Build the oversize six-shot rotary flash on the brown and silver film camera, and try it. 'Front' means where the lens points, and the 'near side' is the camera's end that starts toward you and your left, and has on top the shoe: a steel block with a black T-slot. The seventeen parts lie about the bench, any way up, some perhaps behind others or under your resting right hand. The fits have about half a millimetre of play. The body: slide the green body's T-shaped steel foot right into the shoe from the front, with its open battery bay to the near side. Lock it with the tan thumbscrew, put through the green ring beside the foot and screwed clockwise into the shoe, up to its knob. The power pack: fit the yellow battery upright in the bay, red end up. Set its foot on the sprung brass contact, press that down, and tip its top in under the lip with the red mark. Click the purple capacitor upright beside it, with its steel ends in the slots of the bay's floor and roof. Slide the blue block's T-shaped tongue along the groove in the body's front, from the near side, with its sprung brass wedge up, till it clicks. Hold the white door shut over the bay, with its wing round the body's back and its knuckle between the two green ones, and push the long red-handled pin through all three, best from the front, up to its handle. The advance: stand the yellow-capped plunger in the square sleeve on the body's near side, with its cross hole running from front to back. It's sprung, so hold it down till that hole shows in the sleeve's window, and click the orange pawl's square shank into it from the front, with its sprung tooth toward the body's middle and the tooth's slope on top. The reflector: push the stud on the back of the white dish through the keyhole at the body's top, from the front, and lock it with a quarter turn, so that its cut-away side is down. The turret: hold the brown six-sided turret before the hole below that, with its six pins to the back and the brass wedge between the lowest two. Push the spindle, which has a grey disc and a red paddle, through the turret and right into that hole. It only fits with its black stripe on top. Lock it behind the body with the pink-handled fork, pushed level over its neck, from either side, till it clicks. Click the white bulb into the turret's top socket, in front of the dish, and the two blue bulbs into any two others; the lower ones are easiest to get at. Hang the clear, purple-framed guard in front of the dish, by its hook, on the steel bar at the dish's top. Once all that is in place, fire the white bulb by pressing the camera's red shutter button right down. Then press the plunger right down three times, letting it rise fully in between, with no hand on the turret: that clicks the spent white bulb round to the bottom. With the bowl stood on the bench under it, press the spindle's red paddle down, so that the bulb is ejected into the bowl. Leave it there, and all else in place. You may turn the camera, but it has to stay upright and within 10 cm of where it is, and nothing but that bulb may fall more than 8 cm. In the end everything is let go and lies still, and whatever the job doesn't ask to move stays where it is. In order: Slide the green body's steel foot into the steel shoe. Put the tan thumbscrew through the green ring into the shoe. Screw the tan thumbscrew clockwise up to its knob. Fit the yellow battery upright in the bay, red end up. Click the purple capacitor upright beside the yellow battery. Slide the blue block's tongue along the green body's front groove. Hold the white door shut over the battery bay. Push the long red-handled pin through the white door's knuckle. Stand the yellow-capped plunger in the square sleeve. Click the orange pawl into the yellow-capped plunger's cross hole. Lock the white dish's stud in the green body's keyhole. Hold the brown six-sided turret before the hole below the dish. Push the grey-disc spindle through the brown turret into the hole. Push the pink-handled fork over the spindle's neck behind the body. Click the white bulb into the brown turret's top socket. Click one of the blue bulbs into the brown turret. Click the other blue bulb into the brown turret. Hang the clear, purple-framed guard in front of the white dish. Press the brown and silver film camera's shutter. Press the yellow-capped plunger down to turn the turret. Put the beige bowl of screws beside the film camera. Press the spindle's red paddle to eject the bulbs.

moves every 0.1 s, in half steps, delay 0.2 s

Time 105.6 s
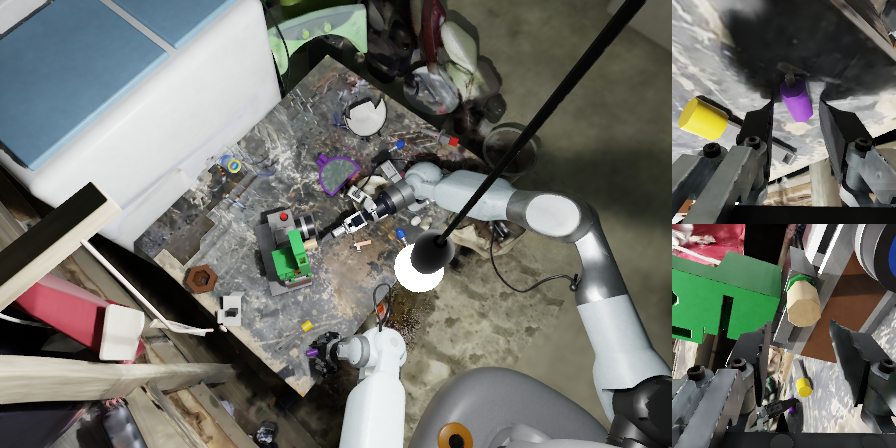C571 R487752327414508449491595529037e611695320 L479774261450586504493501400015e501660183

L500500500500500500486
L500500500500500500486
L500488500
L500476500
L499456501
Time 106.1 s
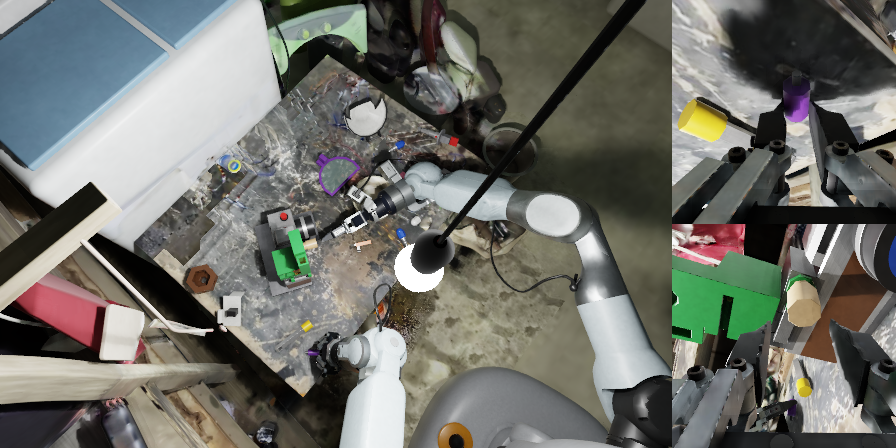C571 R487752327414508449491595529037e611695320 L479774260450587504493501400015e501659183

L497446500e494488475
L499462501e491498480
L501490501
L504502498
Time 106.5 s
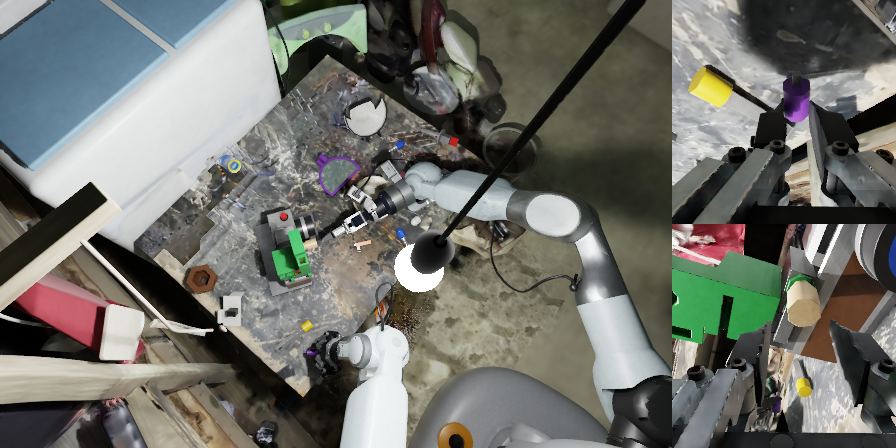C571 R487752327414508449491595529037e611695320 L478765261450586504493501400015e501657180

hold
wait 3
L527488498507494496490
L555476494514488491490
L568470492515486490490
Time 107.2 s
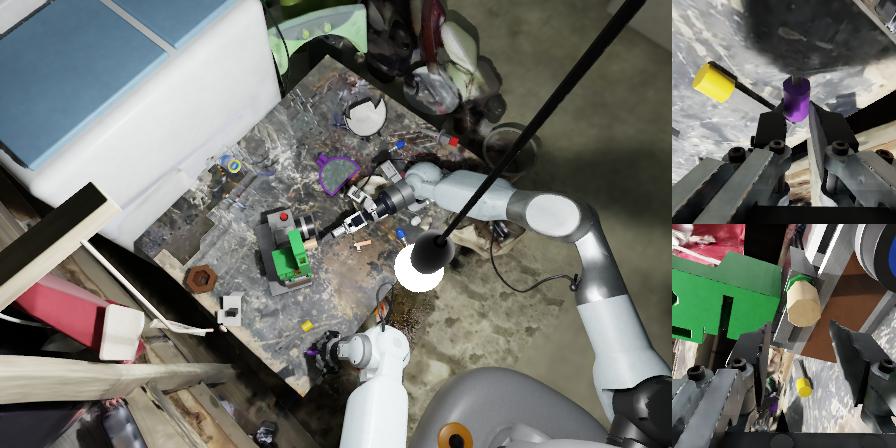C571 R487752327414508449491595529037e611695320 L481765260451587505495503400015e500657178

L568470495517484485490
L568470498518482484490
L547476500515486490490
L547478500517486488490
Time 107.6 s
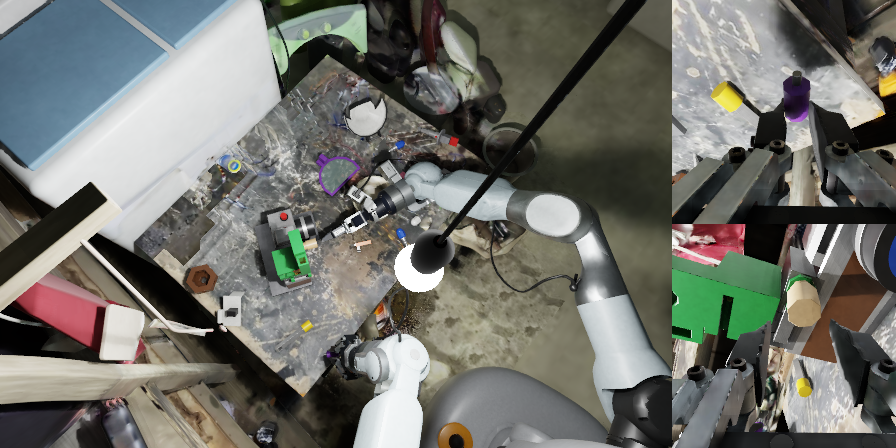C571 R487752327414508449491595529037e611695320 L495758259459591511510516402015e499655172

L555474500521480484490
L552472503521482484490e539424482
L538474503517484488490
L524474501517482491490
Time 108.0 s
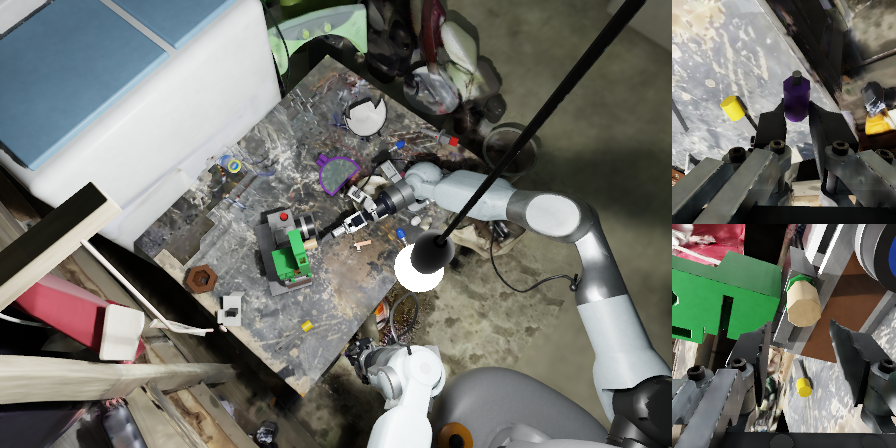C571 R487752327414508449491595529037e611695320 L506755260468593518523526406015e500650168

L531476502521478487490
L530474503522478485490e546440477
L526476505522478485490e533456473
L520480508522476485490
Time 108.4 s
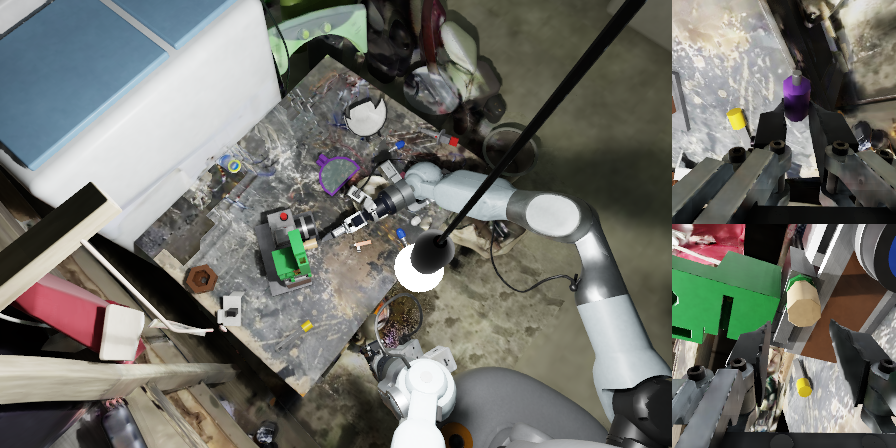C571 R487752327414508449491595529037e611695320 L513749261474593527541536416015e509637164

L517480508521476484490
L514482511522478482490e499494469
L509482514524478484490e499496469
L498486514524476484490
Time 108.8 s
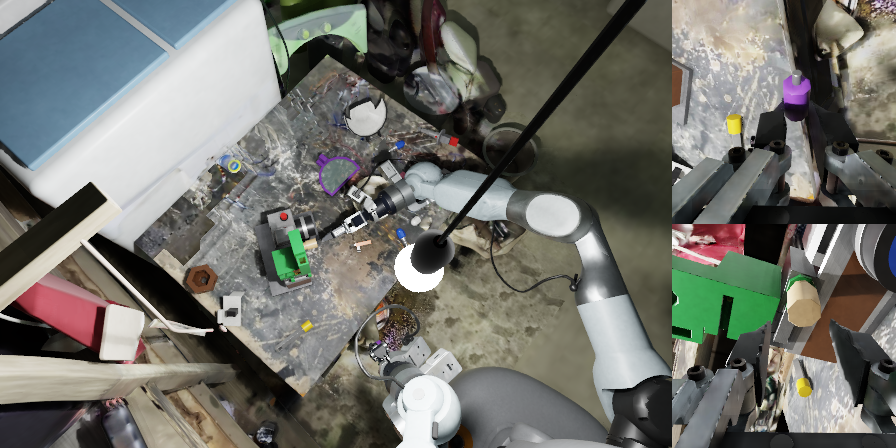C571 R487752327414508449491595529037e611695320 L517745264480590539559542431015e510634158

L495490517522476482490
L491492519521478481490e497500480
L488492522523478481490e511488486
L471490522522476485490
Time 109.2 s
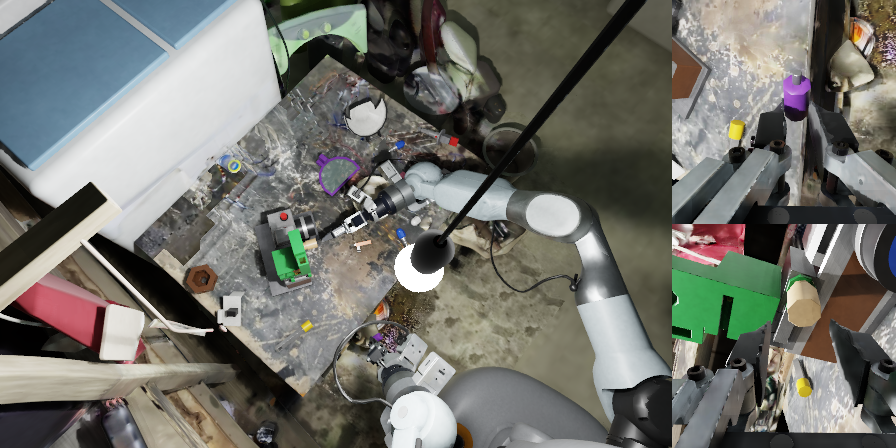C571 R487752327414508449491595529037e611695320 L516742269485584552576543452015e507636151

L468496519522476482490
L464498524523476481490e490510490
L460502525522476482490e494508497
L449502529521476484490
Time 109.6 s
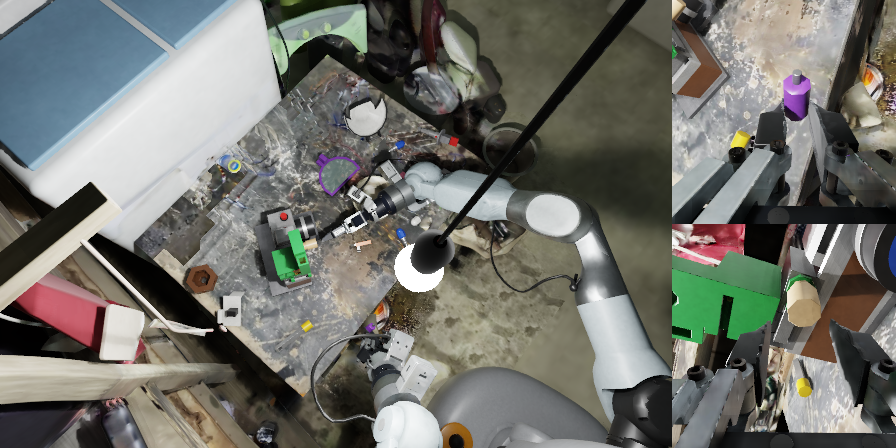C571 R487752327414508449491595529037e611695320 L511740273486577562587539471015e506637149

L444502530522474482490
L435504532523474481490
L435506535523476481490
L427508533521476484490
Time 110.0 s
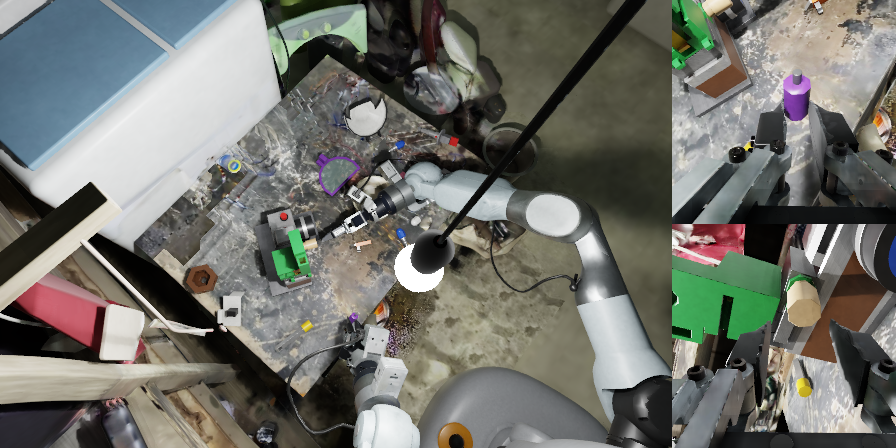C571 R487752327414508449491595529037e611695320 L501740280484568572595531492015e501643148

L429510532519478485490
L441506527514484488490
L440508526512484490490
L435504532515484490490
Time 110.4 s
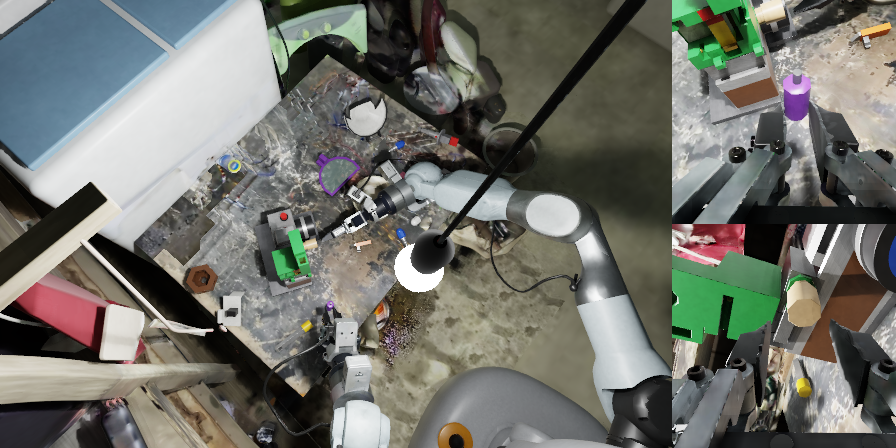C571 R487752327414508449491595529037e611695320 L489742286480560577597521509015e496652149

L436510528514484488490
L444508527511488491490
L453504524510490493490
L461504521508490494490
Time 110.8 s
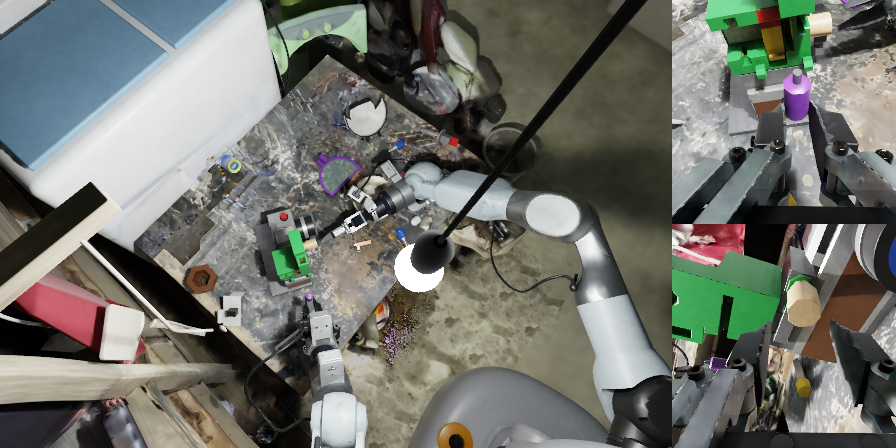C571 R487752327414508449491595529037e611695320 L477743292477554581597512520015e493658151

L474502514506494497490
L481502515504496498490
L481500515504496498490
L485502513503496497490
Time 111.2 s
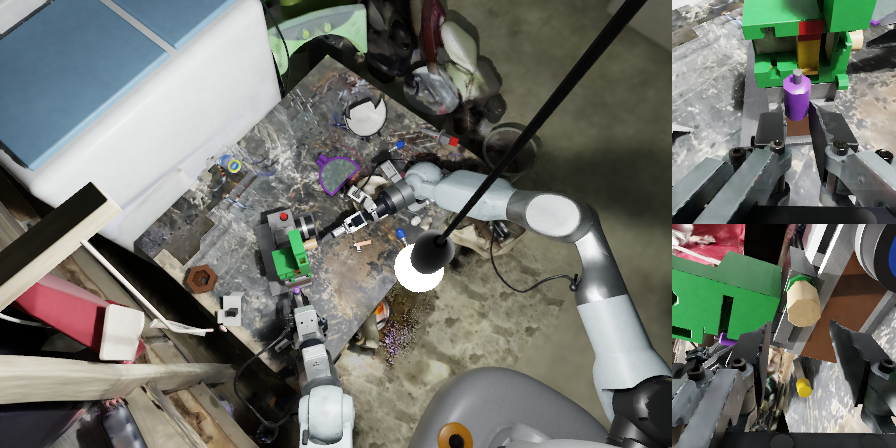C571 R487752327414508449491595529037e611695320 L472744295474552582596508525015e491662153

L485502510
L488502510503498497490
L488502510
L488502510503496497490
